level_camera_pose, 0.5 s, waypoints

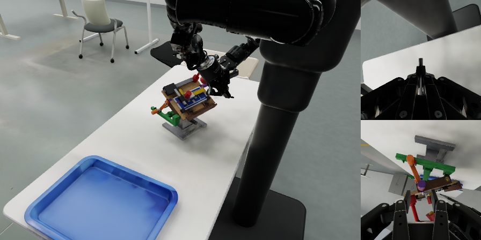R 141 495 965, -72 48 -50, 66 26 -71, 40. L 179 487 809, 55 82 13, -53 47 -71, 6. Camera 677, 0 60 80, 100 -1 0
R535624491428548450566526429040 L545622452555582513447547429006

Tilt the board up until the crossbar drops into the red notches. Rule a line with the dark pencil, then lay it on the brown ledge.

R535624491428548450566526429041 L544611442543587526474540412000
